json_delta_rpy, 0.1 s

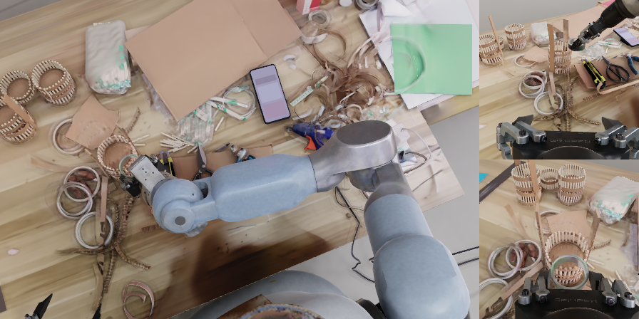R 513 66 140, 62 19 -76, 29 -96 0, 55. L 295 282 185, 60 -48 -64, -62 -78 1, 103. Camera 106 4 1322, 25 -13 -96, -47 -88 0

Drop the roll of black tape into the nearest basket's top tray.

{"right": {"position": {"x": 9.5, "y": 3.8, "z": -1.2}, "grip": 0.39}}
